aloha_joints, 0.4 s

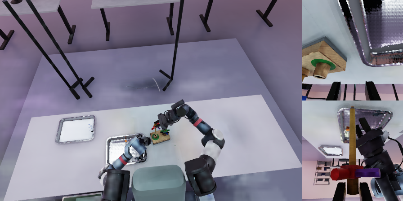R joints -66 -52 32 -90 -107 71 31, 387 -31 308, -10 78 -62, -99 -13 0, 17. L joints -32 27 -35 -115 11 79 -128, 351 66 109, 45 -19 -87, 27 96 -7, 31. Camera -94 23 1422, 53 -3 -85, -9 -100 -2
[-0.555, 0.473, -0.611, -2.011, 0.194, 1.384, -2.234, 0.69, -1.144, -0.913, 0.560, -1.577, -1.875, 1.238, 0.540, 0.37]

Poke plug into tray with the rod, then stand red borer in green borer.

[-0.676, 0.584, -0.310, -1.755, 0.582, 1.624, -2.117, 0.68, -1.145, -0.913, 0.560, -1.576, -1.875, 1.238, 0.540, 0.00]
